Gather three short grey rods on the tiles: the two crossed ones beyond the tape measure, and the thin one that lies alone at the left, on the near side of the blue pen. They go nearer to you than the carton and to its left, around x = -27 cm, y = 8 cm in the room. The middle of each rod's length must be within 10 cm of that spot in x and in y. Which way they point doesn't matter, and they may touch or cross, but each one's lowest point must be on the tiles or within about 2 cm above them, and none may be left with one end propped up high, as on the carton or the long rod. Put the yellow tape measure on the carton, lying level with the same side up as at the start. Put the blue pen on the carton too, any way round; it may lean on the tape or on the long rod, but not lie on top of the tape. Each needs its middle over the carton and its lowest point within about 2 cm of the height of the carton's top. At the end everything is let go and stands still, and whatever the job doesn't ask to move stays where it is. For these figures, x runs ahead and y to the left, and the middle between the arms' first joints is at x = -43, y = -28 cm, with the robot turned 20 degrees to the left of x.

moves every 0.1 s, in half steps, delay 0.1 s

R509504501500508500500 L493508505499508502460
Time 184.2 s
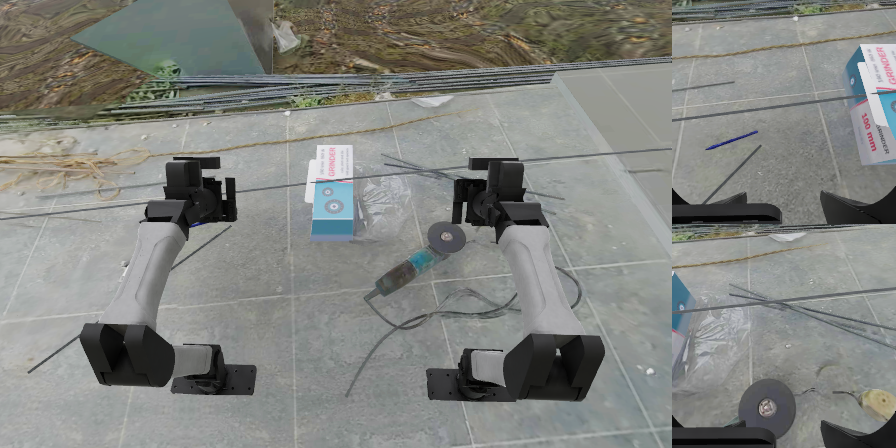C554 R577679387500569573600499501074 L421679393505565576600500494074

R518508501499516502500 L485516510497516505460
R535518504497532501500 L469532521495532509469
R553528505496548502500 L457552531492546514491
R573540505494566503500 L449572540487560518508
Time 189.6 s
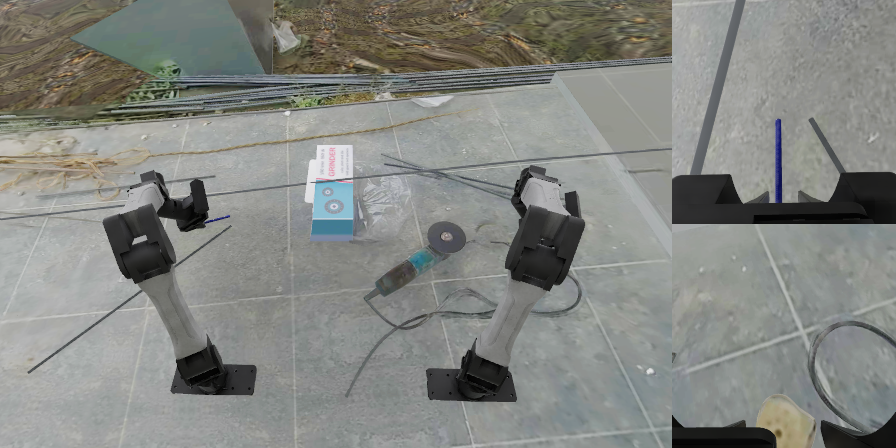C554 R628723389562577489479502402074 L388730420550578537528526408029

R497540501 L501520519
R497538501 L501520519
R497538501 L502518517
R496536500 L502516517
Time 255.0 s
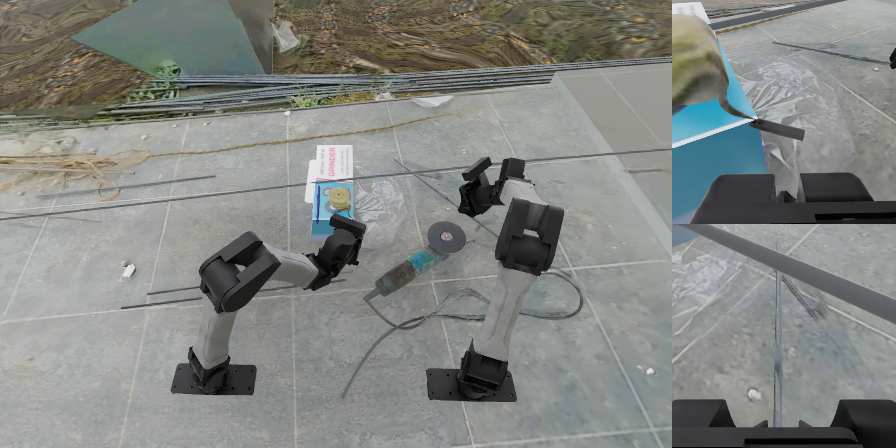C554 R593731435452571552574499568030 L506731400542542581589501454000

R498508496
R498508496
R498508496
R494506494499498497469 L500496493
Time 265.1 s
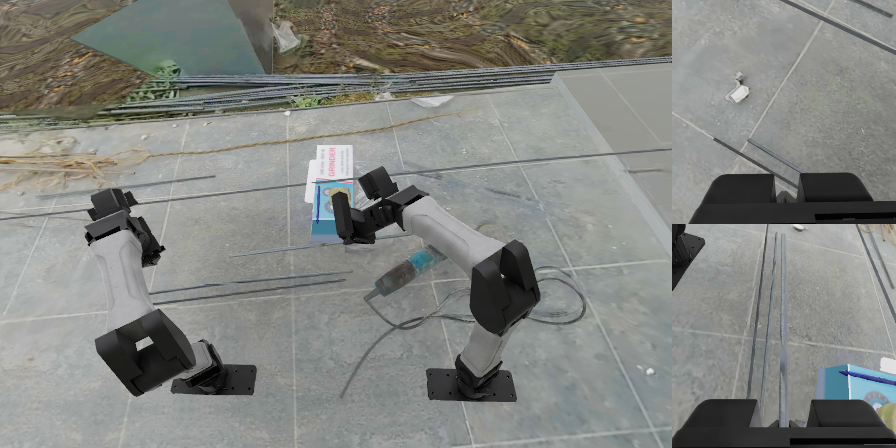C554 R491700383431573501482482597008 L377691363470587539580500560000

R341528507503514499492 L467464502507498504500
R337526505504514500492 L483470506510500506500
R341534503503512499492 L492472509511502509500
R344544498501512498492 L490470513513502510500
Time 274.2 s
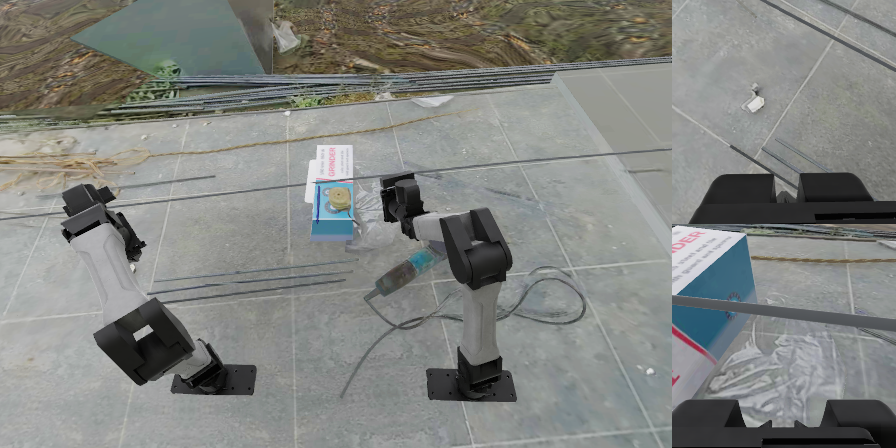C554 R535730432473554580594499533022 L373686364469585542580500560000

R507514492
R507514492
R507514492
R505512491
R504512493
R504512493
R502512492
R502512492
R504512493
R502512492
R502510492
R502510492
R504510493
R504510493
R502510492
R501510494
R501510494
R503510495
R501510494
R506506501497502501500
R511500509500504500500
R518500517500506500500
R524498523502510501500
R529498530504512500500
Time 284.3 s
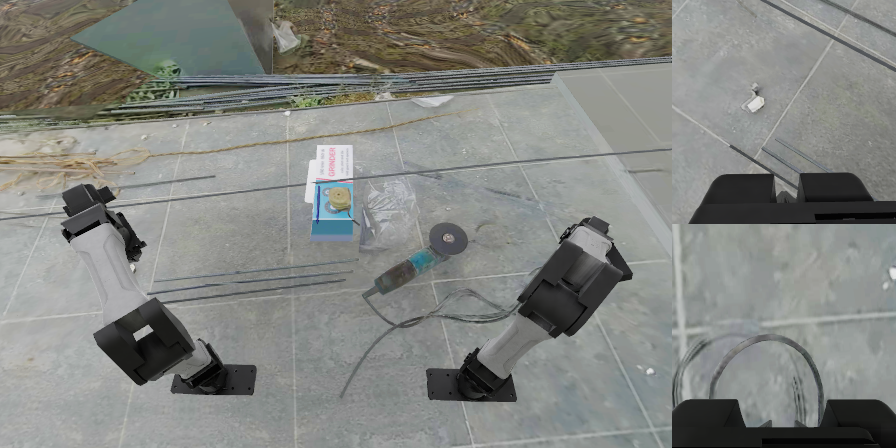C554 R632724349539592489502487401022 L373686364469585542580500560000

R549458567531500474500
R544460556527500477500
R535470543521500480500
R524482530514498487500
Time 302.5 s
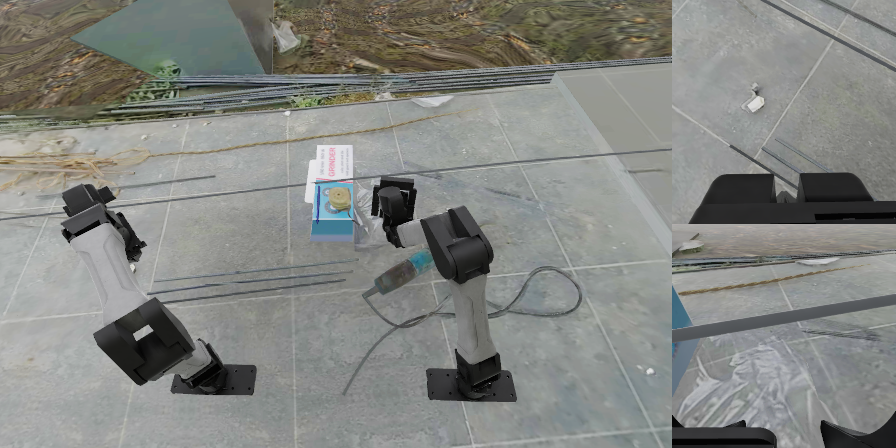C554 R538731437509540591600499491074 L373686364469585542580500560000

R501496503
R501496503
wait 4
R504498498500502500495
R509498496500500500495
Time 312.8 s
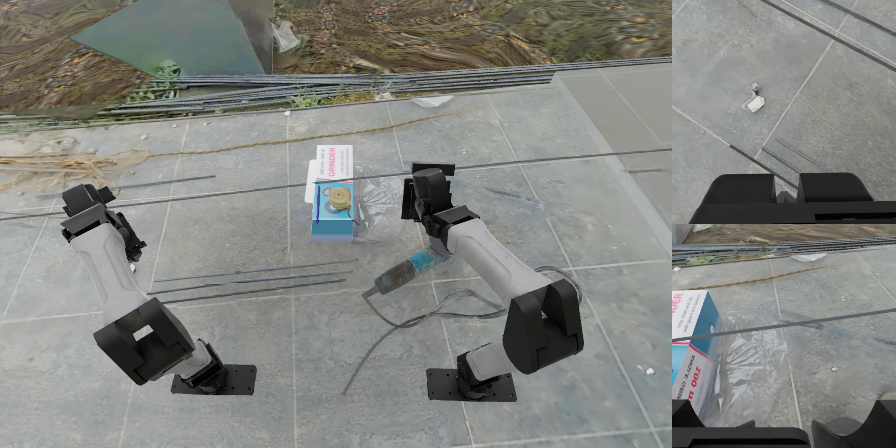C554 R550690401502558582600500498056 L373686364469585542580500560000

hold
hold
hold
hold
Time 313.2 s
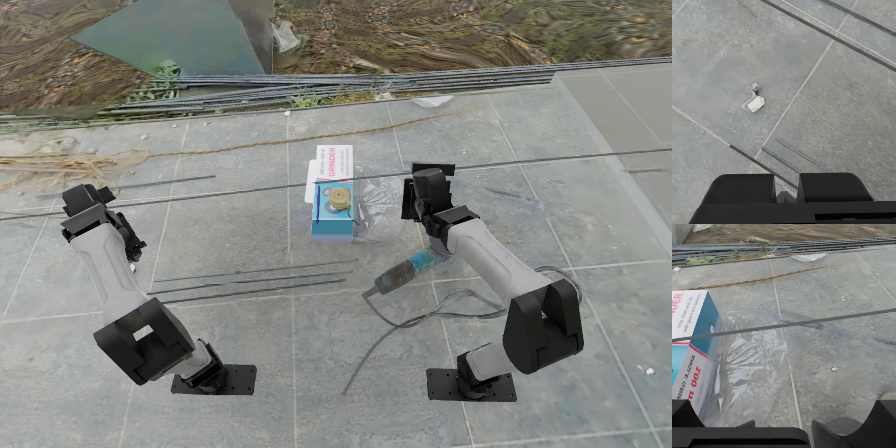C554 R550690401502558582600500498056 L373686364469585542580500560000

hold
hold
hold
hold
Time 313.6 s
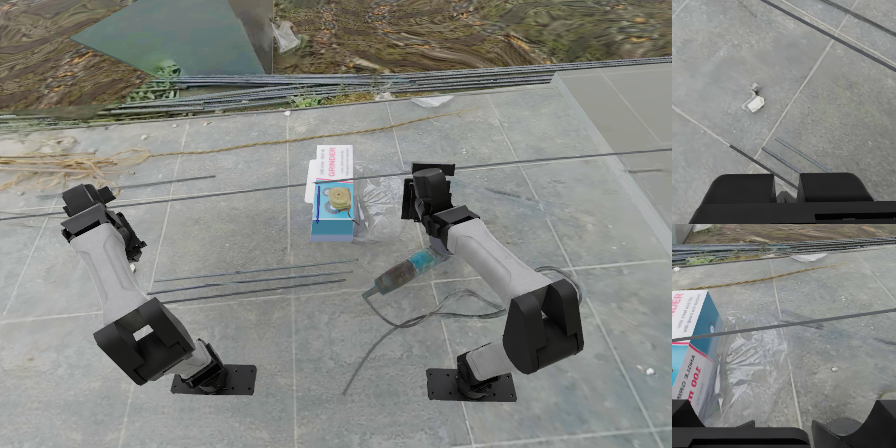C554 R550690401502558582600500498056 L373686364469585542580500560000

done
